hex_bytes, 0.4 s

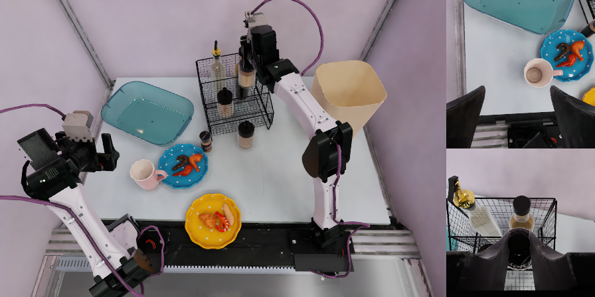R 59 624 746, -22 31 92, 97 1 23, 23. L -373 654 387, 7 58 81, 100 -1 -9, 86. Camera 943, -3 86 52, 100 4 0

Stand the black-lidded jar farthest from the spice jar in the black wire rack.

62F7FF8A88017E87EEFFF800800800800800800000
